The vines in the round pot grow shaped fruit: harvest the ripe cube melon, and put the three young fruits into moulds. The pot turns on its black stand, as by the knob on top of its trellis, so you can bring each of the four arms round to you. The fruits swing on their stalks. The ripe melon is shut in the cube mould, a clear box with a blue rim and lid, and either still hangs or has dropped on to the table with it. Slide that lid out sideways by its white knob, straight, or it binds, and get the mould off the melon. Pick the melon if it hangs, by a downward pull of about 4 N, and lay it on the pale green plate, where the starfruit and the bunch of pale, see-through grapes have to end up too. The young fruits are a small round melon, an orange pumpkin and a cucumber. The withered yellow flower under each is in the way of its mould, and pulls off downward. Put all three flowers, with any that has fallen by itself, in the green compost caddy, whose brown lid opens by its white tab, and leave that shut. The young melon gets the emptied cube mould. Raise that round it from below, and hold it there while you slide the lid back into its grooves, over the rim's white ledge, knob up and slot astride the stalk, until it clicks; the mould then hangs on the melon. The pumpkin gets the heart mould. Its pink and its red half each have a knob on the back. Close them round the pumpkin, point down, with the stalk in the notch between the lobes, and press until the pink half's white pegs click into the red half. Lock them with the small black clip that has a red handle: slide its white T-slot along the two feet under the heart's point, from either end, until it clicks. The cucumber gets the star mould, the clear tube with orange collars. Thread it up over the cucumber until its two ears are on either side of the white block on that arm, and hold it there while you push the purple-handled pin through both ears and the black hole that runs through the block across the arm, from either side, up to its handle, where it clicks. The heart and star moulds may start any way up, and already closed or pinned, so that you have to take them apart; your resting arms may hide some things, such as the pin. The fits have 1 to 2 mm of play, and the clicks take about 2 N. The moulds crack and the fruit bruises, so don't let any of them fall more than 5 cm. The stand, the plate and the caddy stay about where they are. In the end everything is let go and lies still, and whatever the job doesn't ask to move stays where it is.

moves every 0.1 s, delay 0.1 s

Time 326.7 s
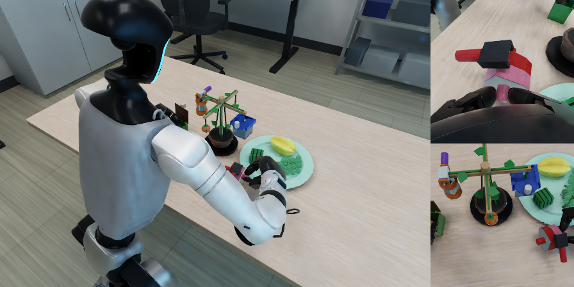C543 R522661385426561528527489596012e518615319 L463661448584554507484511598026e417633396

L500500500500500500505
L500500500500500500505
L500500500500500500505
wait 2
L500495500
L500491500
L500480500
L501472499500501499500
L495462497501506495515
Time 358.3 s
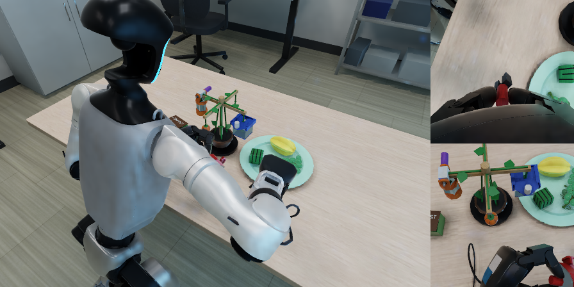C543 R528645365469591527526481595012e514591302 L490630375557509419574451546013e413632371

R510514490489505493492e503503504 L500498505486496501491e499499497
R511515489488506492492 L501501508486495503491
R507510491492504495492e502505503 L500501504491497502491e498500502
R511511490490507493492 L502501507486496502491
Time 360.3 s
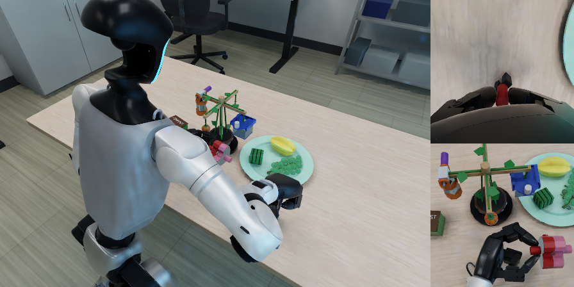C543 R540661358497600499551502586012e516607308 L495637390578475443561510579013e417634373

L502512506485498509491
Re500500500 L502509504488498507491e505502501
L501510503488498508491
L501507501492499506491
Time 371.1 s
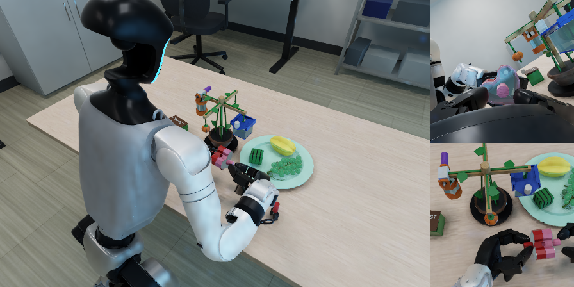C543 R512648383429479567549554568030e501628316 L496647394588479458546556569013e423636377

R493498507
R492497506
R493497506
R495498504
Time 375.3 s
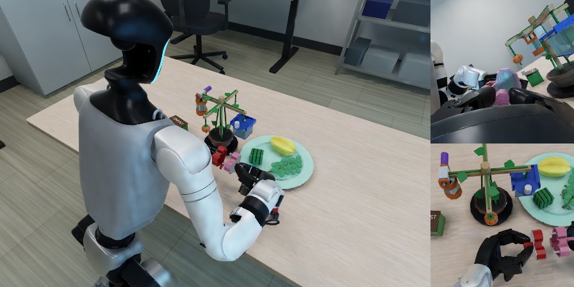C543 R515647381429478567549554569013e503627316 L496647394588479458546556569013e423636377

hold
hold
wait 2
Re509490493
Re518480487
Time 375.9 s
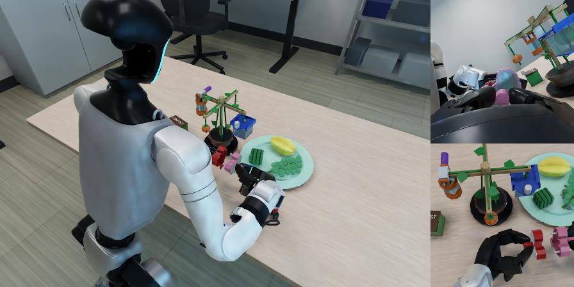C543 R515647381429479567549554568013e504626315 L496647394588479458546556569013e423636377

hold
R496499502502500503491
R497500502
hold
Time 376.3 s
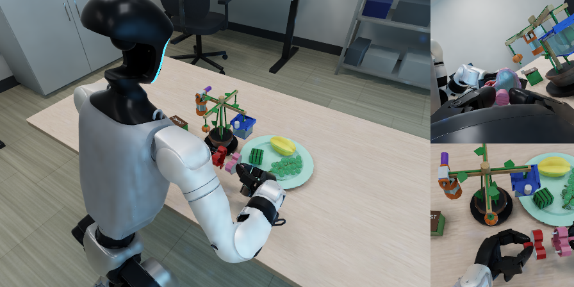C543 R515647381429479567549553569013e508622313 L496647394588479458546556569013e423636377

L493499506499500501491
L486497511499501502491
L476495519497502502491
L470494523496503503491
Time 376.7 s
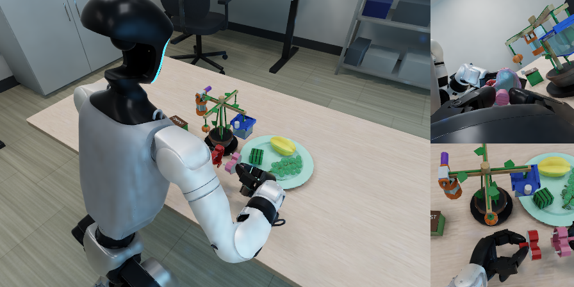C543 R515647381429479567549553569013e508622313 L493647396588480457546558568013e422636378

L475494520497503502491
L474493521497503502491
L472494523496503502491
L475495520497502502491
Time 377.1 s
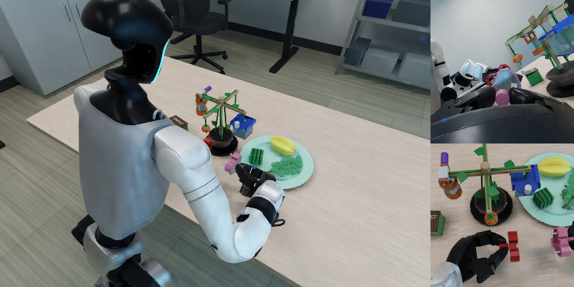C543 R515647381429479567549554569013e508622313 L484645403587481454547562563013e417635384

R496498504500502501491 L475494521496502502491
R492496508501504501491 L472493524496502502491
R491496508501503502491 L476495522497501502491
R487493511501504502491 L483495522497501501491
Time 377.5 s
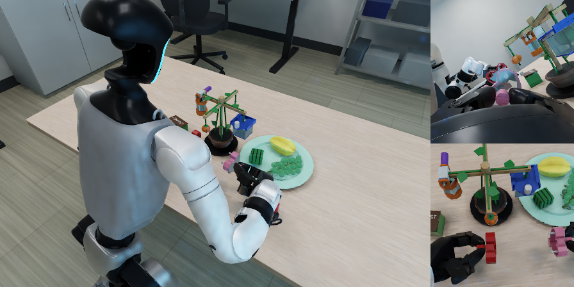C543 R514647382431478569550554568013e506623313 L475643410586482451547565559013e412633391

R483492514500506504491 L488494524497501501491
R479490520500506506491 L495495528497501502491
R480491522499506507491 L502496528497500502491e503490530
R483492529496504507491 L509497526497500502491e507490530
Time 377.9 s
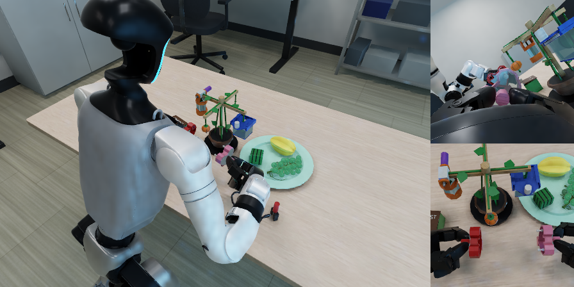C543 R508645388438475574552557564013e503626315 L472641417584482449548568555013e411630398

R485492533495502506491 L512497525497500502491
R490496523496499504491 L509498517
R492499518495498503491 L506500512
R494499518494498502491 L505500509
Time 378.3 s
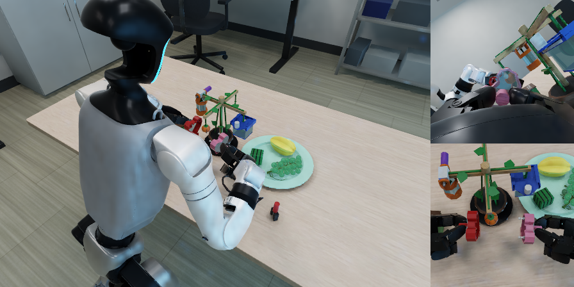C543 R505642397442474577551562559013e503630324 L476641424584481449548570552013e415628406

R493496522495497502491 L508497509
R493498518496497502491 L506499509e502494510
R495499511497498501491 L503499508e498493509
R494499509498498501491 L502497507
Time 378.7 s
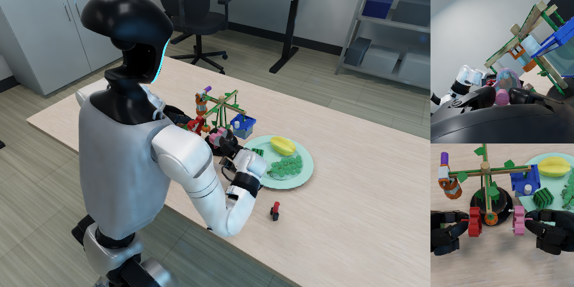C543 R504642404441478578550566556013e504631331 L478641425584482449547571552013e416628408

R493497509 L504496505
R493496510499498500491 L503496506
R492496509498497500491 L503497506
R493497509498497500491 L502497507
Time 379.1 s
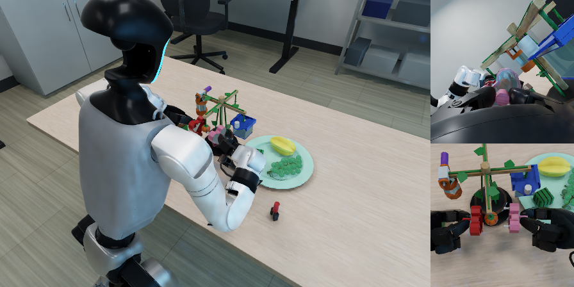C543 R503641406441479578549568555013e504632334 L480641425584482449547571552013e416627409

R493497510499497500491 L502497507e498495506
R494497507 L501497507e497494506
R494497504 L501496506
R495497502 L501496506
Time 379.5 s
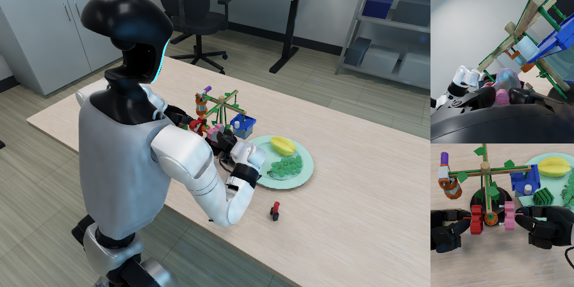C543 R502641408440481578549569554013e504632337 L480642425584482448547571552013e416626410

R496497503 L500496507
R496497503 L499496507
R496497503 L499496507
R496496503 L499496507
R496496503 L499496507
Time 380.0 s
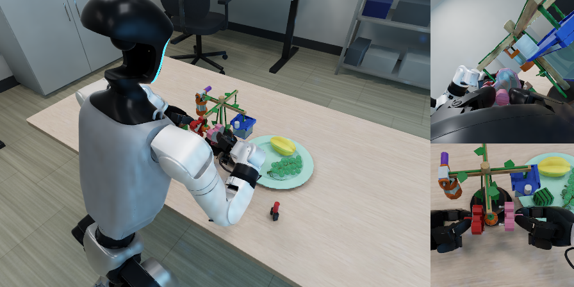C543 R502641408440481578548569554013e504632337 L480642425584481448548571551013e416626410

R497497502 L499496507
R497497501 L500496506
R497497501 L500497504
R498498501 L500498503
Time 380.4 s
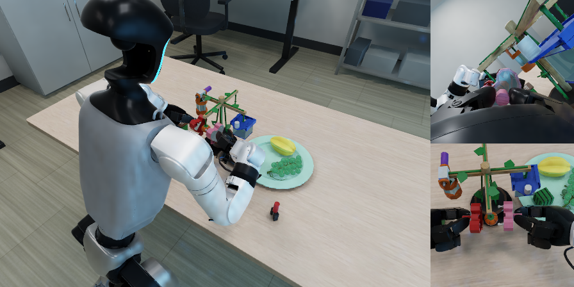C543 R502641409440481578548569554013e505632338 L480641426584482449547571553013e415626411

R498498501
R498498501
R499498501
R498498501
R499498501
R498498501
R498498501
R498498501
R499498501
R499498501
R499498501
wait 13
R497500503499499500491 L503500497
R494500505498499500491 L506500495500501501491
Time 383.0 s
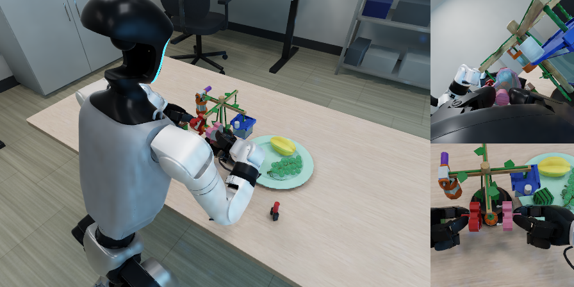C543 R501640409439480577548568555013e504632338 L480640426584482450547570553013e416626411

R493501506 L508500493
R494503505 L508500492
R496503505 L506501491
R496503504e503498502 L506500492
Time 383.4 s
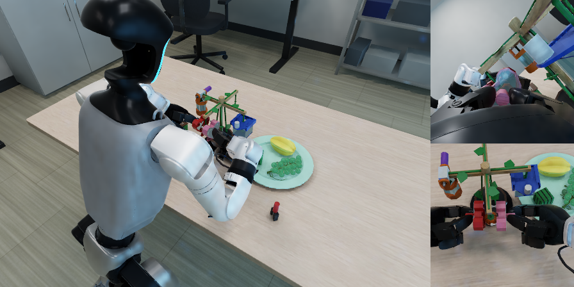C543 R499640411438481576547569555013e504632341 L482640425585482450546571553013e417626411

R497503504e503498501 L506500492e500499502
R496501504 L506500492e500498502
R496501505 L506500492
R495501505 L507500492
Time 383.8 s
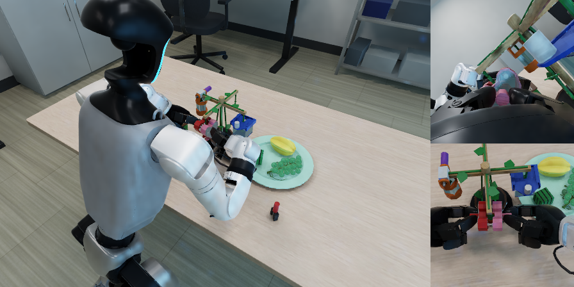C543 R497640412438482577548569555013e504632341 L484640424585483449546571554013e418627411

R496501504499501501491 L506500493499500499491
R496501503499502501491 L504499494499499499491
R496500502 L503499494
R496499501500498501491 L504498493499503498491
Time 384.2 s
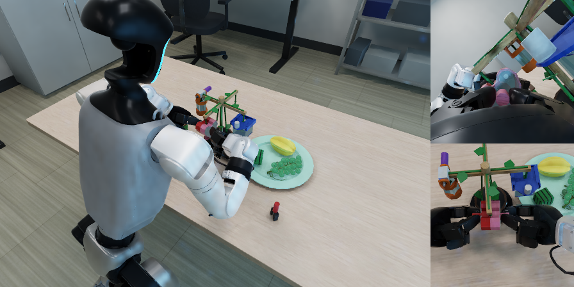C543 R497641414440484578549569553013e503632342 L485641423586484451544571555013e419627410

R496499501501495501491 L504498492498506498491
R496499502501494501491 L505498492498508499491
R495500502500497501491 L504499492498504499491
R493500502500500502491 L504500490498501499491
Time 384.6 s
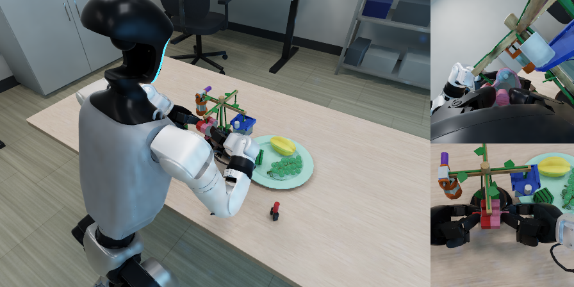C543 R497641414438483577548569554013e504631343 L486641424585484449546570554013e419627411

R493500501 L504499490e498501497
R493499501 L504498490498502498491e499500500
R493499501 L504498490497503498491
R493498501 L504498490497503497491
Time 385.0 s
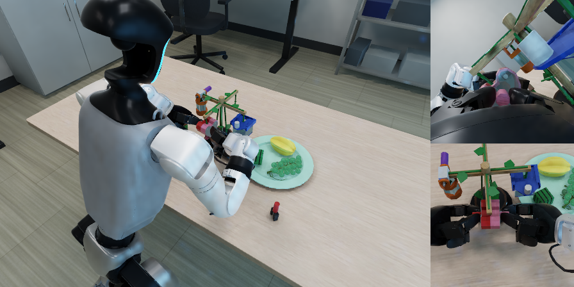C543 R497641414439484578549569553013e504632343 L486641424586486451544570556013e418626411

R493499500 L504498490497503497491
R493499500 L504498491497503497491
R493499500 L503498491497503498491
R493499501 L503498491497503498491
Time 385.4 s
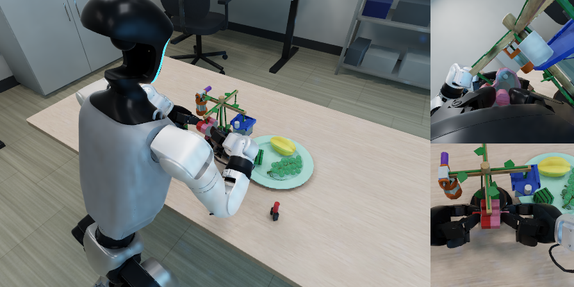C543 R497641414439484578550569553013e504632343 L486641424586485451544570556013e418626411

R493499501 L503498490497503498491
R493499500 L504498490497503498491
R493499500 L504498490497503498491
R493499501 L503498490497503498491
R495499499 L501498492497503498491
R497499497 L499498494497504498491
R497499497 L499498493497504498491
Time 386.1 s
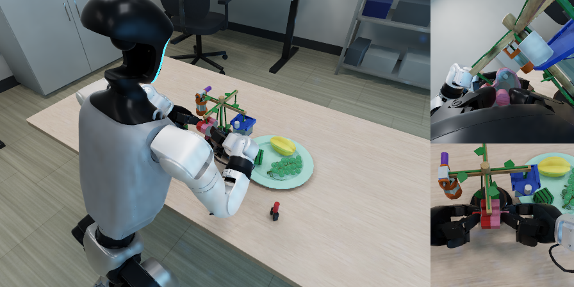C543 R497641414439484578549569553013e504632343 L485641424586485451544570556013e418626411

R497499497 L500499494497503498491
R497500498 L502500494498502499491
R497500499 L502500494498502499491
R498500499 L502500494
